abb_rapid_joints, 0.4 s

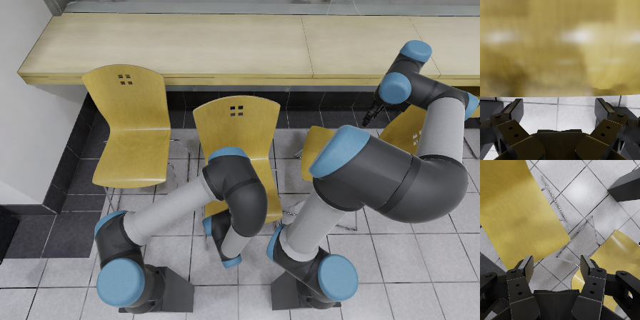R joints -216 -78 90 -101 -90 99, 536 -526 253, -1 1 -100, -70 71 1, 56. L joints -247 -21 123 -191 -92 -70, 277 -31 -313, -3 1 -100, 5 -100 -1, 85. Camera -81 -11 988, 51 -3 -86, -2 -100 2
T_ROB_R: MoveAbsJ [-216.1,-78.5,90.4,-101.4,-89.9,99.3], vmax, fine, tool0;
T_ROB_R: g_MoveTo 55.9;
T_ROB_L: MoveAbsJ [-247.3,-20.9,122.8,-190.9,-91.6,-70.3], vmax, fine, tool0;
T_ROB_L: g_MoveTo 84.9;

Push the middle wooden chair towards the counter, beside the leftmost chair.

T_ROB_R: g_MoveTo 56.1;
T_ROB_L: MoveAbsJ [-242.8,-21.0,120.0,-187.9,-91.5,-65.3], vmax, fine, tool0;
T_ROB_L: g_MoveTo 85.0;
